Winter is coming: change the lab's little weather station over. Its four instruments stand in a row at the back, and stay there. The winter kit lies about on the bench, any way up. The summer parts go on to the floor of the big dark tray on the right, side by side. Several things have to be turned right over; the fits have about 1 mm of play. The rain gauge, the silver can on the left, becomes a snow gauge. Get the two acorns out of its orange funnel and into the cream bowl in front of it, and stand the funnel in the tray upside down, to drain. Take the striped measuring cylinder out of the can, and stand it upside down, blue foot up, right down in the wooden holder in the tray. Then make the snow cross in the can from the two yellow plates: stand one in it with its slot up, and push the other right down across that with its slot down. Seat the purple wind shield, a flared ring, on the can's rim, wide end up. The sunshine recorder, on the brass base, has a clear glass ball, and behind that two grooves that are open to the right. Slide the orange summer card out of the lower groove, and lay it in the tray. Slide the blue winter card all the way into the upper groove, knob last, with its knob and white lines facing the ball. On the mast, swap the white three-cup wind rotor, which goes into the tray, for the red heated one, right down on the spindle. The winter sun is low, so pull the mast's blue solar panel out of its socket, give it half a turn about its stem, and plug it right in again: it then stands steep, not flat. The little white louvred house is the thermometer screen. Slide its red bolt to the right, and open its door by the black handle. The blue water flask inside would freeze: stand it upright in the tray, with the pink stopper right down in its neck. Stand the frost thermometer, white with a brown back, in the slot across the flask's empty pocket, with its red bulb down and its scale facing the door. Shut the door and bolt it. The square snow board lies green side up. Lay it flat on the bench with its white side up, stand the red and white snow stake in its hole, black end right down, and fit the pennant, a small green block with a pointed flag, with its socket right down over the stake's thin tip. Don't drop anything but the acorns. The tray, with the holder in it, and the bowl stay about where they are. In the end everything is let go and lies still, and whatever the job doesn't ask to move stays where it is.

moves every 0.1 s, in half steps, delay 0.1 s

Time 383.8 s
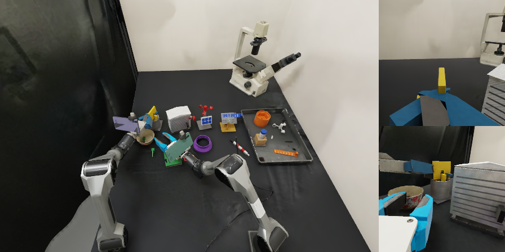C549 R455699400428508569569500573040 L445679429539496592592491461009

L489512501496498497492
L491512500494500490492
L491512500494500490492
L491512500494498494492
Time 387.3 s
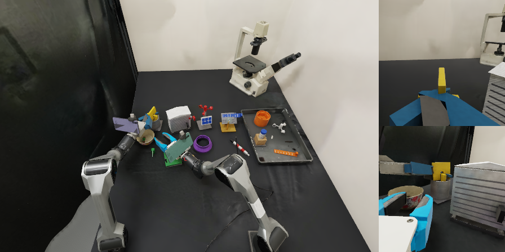C549 R455699400428508569569500573040 L445680429539495592592491461009

L498520501
L498520501
L498520501
L498520501
L498518501
L498518501
L498518501
L498520501
L498520501
L496518500
L496518500
L498518501
L500510500
L500504500497500499492
L500496500500500500492
L502486499
L502480499502500499492
L502474499
L502468499503498494492
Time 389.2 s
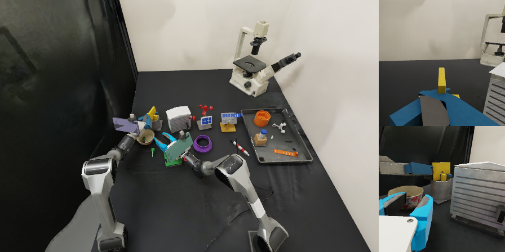C549 R455699400428508569569500573040 L444680430538494592592491461009

L503460498504498491492
L504452495505498488492
L504446495507498487492
L504442495508500486492
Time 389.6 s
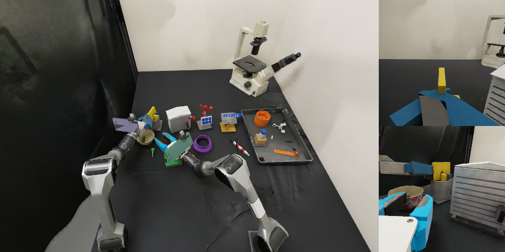C549 R455699400428508569569500573040 L444680430537495593592487463009

L502440495509500488492
L502444495510500490492
L502446495510500492492
L503448494510500494492
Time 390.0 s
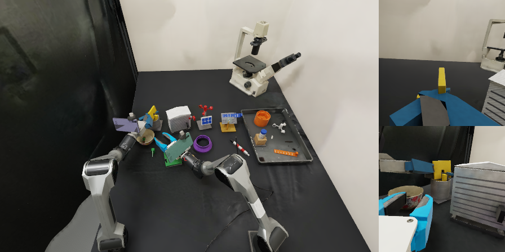C549 R455699400428508569569500573040 L445678430536494593592484464009

L503448494510502494492
L503450494509502495492
L503450494510502497492
L503450494510502497492
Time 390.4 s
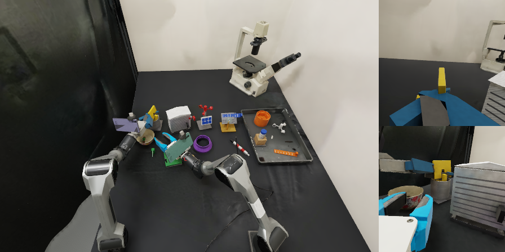C549 R455699400428508569569500573040 L445678430535493593592483464009

L503452494510502497492
L502454495510502497492
L502454495510500497492
L502452495510502497492
L503454494510502497492
L503452494510502497492
L502452495510502497492
L502452495510502497492
L503452494510502497492
L500500500500500500492
hold
L502494499
L502486499
